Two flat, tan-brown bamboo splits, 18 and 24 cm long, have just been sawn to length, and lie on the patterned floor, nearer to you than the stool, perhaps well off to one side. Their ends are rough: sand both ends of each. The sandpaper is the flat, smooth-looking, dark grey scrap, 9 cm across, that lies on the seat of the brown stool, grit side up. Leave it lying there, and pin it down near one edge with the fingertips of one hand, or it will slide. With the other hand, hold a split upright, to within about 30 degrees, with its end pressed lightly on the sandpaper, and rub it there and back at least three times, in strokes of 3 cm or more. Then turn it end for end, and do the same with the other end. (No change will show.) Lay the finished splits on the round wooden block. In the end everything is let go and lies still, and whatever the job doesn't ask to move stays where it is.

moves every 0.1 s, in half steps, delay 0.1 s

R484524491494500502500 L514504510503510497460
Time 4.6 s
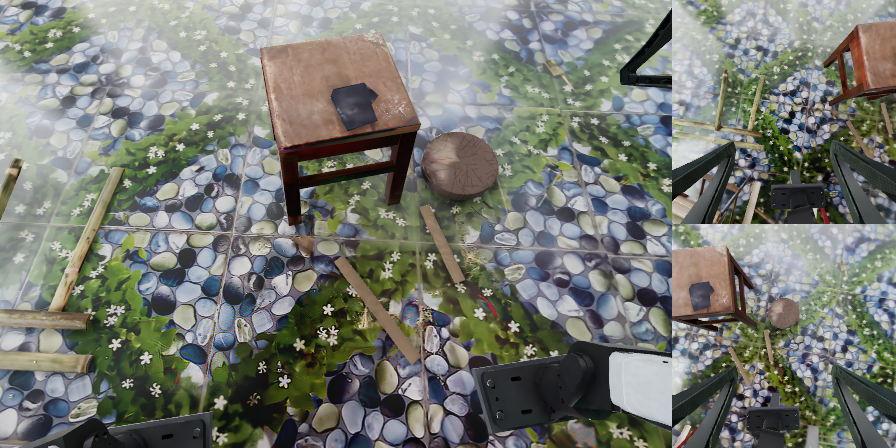C566 R581554316493588548599500514098 L416553297497587549600499510098

R467546480489500504500 L529510521507518495460
R454564470487498505500 L542514531508526493460
R452562469491498504500 L551512538512532491461
R454556470495500504500 L552506540516534492471
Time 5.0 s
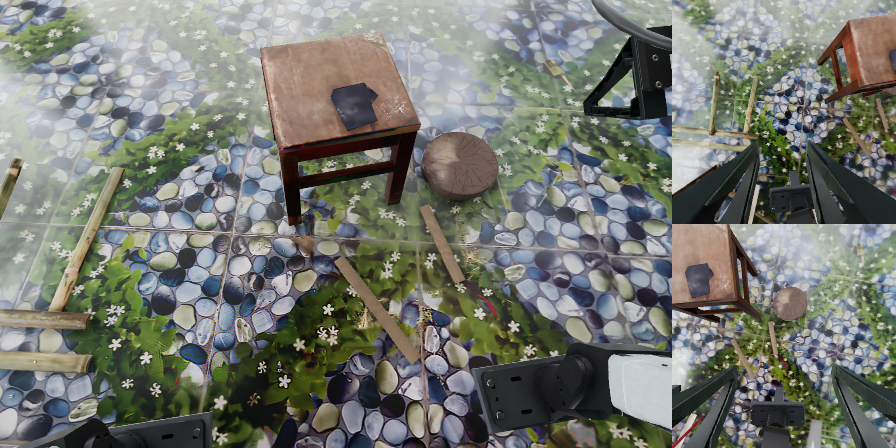C566 R575563313490591540598503517098 L420555299502587549600496503039

R470532484 L537502531513526495490
R471534485499500503500 L541504534513526495500
R466540485498498501500 L547502538515528494500
R456558474496494501500 L555510543514534492500
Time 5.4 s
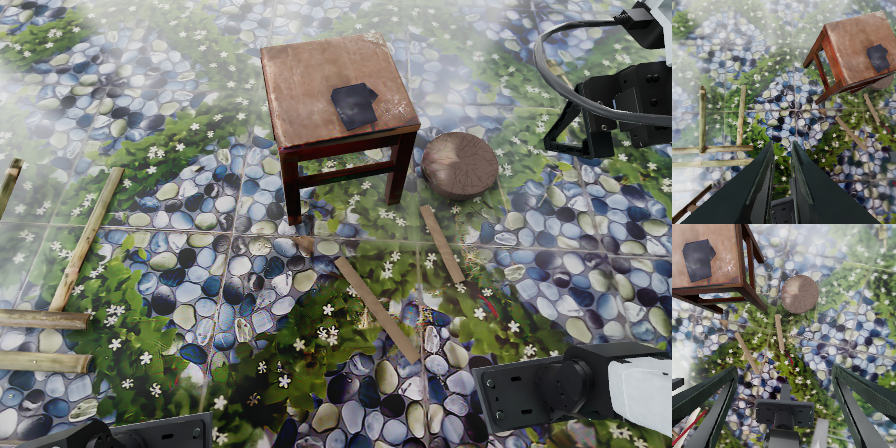C566 R569571309488593535598505520098 L426557303511585551599493490020

R469538482 L541506534511526494500
R473536485500496500500 L541506536511526494500
R467538487500494500500 L547508540511528494500
R455558477497490499500 L559514544512534491500
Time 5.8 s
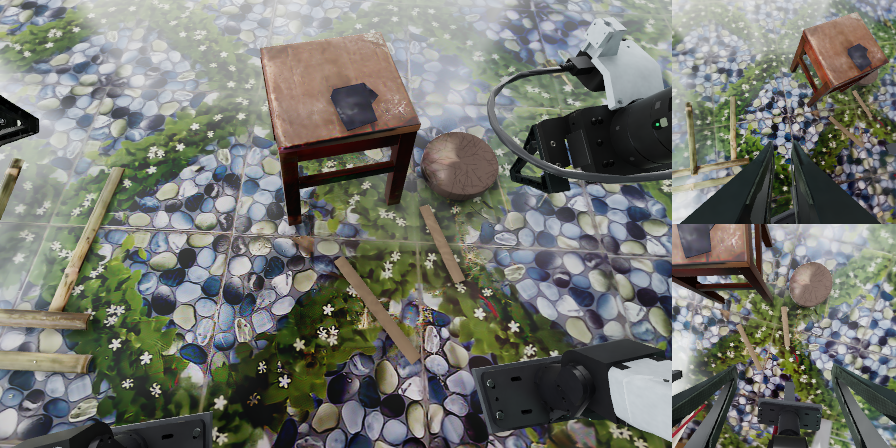C566 R563580305486594531597506525098 L433559307520583553597491477020

R469540482498494501500 L546510536511526494500
R471538485500494500500 L547510538511526494500
R467540487503494501500 L552508540512528493500
R455556477498488501500 L563514547512534491500
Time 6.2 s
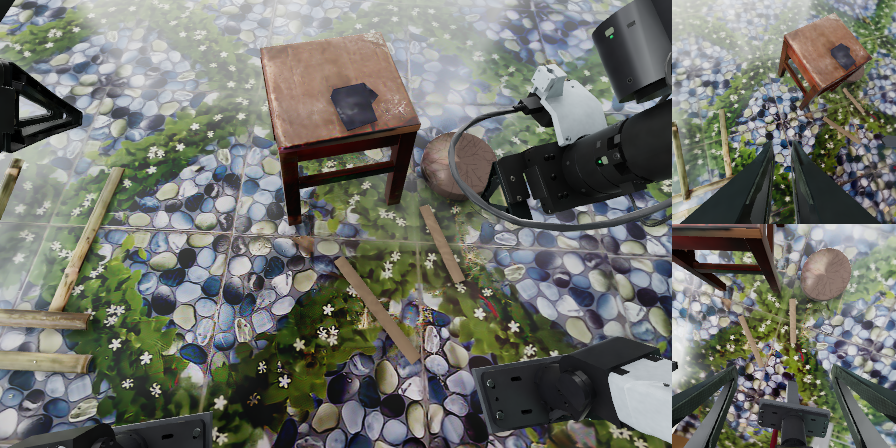C566 R557589301484595526595507531098 L440561312529581552593490465020

R468540482500492500500 L548512535508526493500
R468538489500494500500 L549512539510526492500
R465544488502492499500 L554510541512528491500
R455562478497488497500 L567516547512534491500
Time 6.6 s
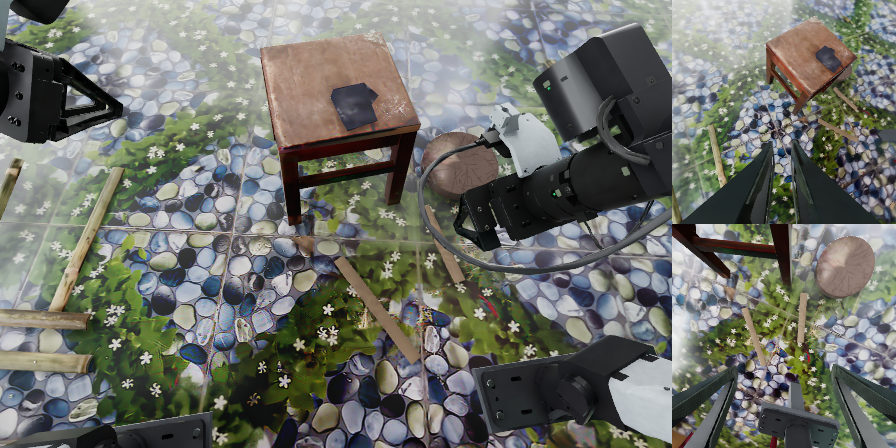C566 R551598297483596523592507538098 L447563317537578550588488453020

R470546484497492497500 L552512536510526492500
R468544489499494496500 L552512536510526492500
R463548488499494498500 L558508540514528491500
R455566477496488495500 L572514548514534491500
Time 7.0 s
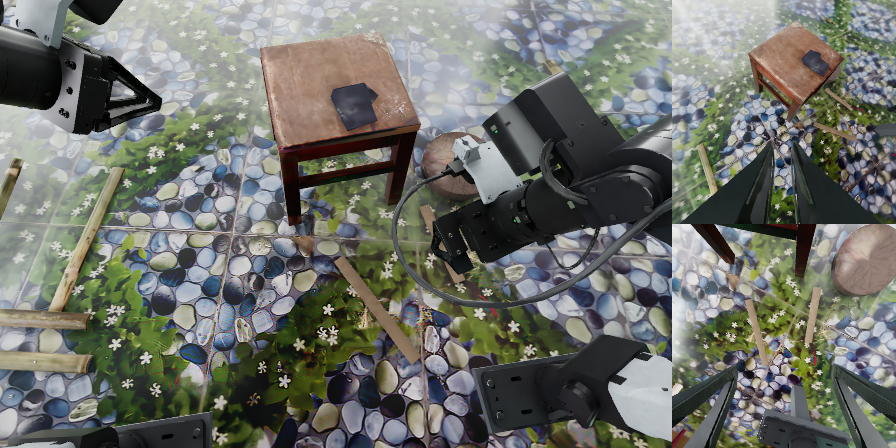C566 R545606293483597519589507544098 L455567322545576547581487443020

R471550485497494497500 L557510538512528491500
R470548488499496496500 L555504539514528491500
R463550488501494497500 L559498544515528490500
R455566478498490494500 L573500551517534489500
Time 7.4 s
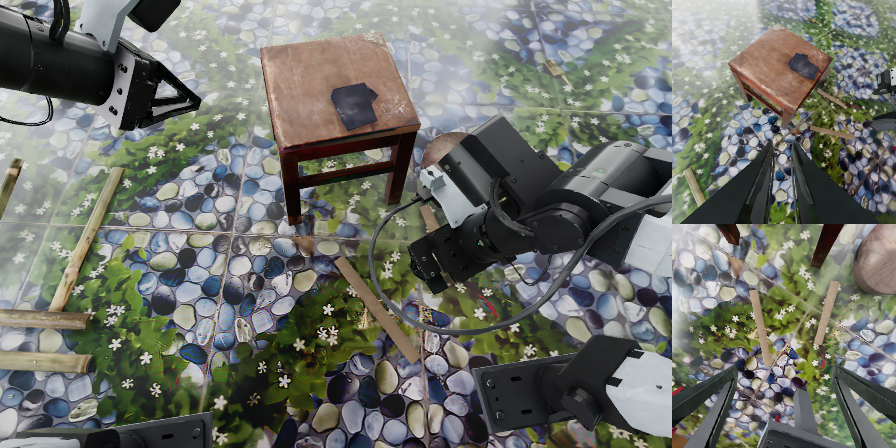C566 R539615290484597515586507550098 L463571326553574541573486433020

R471550485499494496500 L559496542515528490500
R470548490500498496500 L559494542515528490500
R464550490501496497500 L562492545517528489500
R457568478500492494500 L574496555518532487500
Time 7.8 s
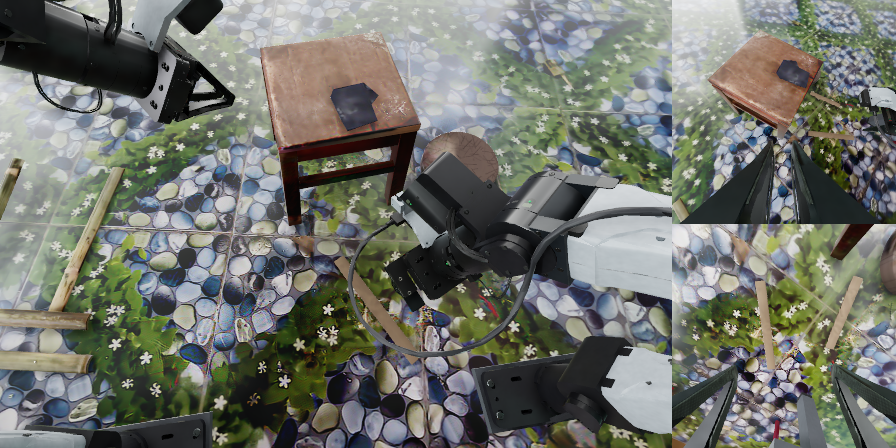C566 R533624286485598512583506555098 L472575332560571536563485424020

R473552485500496494500 L562498539515528488500
R472550489500500496500 L561500537515528488500
R467554491502502495500 L562498540517530487500
R461572483499500492500 L575498551520534484500
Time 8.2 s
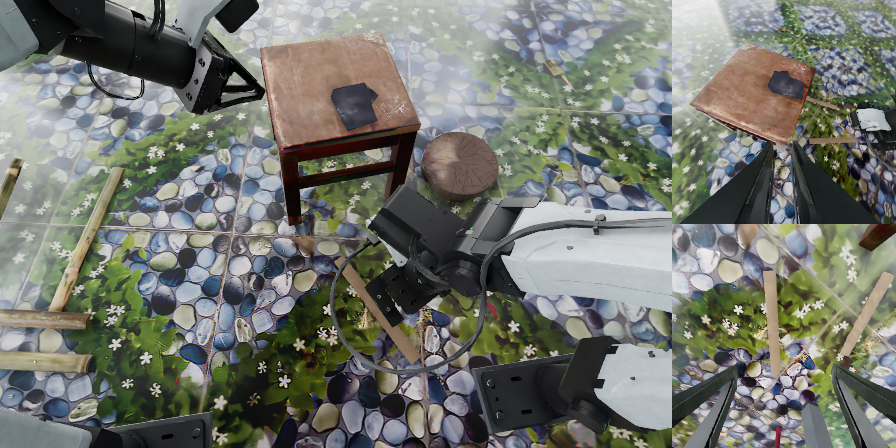C566 R528633283488599509581504559098 L480578337567568531553486416020

R475552486500500494500 L561500537514528486500
R479544495503502497500 L562504534514528486500
R479540502 L565504537516530485500
R483550496503500497500 L570504544519532482500
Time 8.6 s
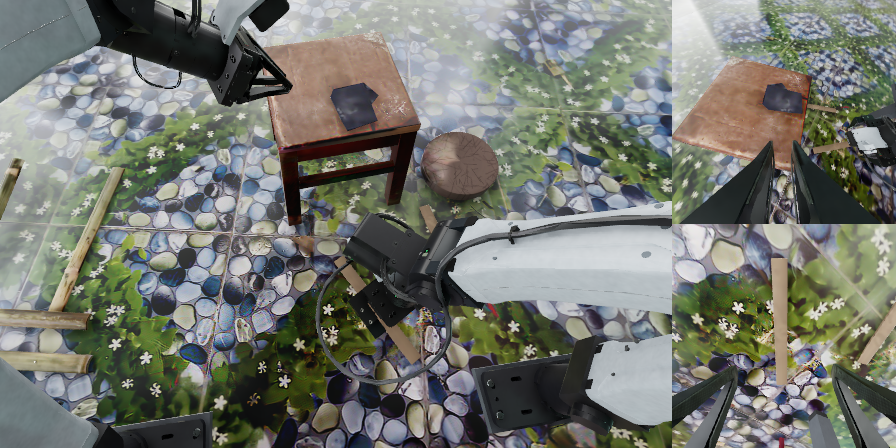C566 R523643280490599508580503560098 L490581344574563525540489409020

R492538497 L575514540519534482500
R498518501 L568516532516534481500
R501504502 L560510529517532483500
R506504500 L550502524515528484500
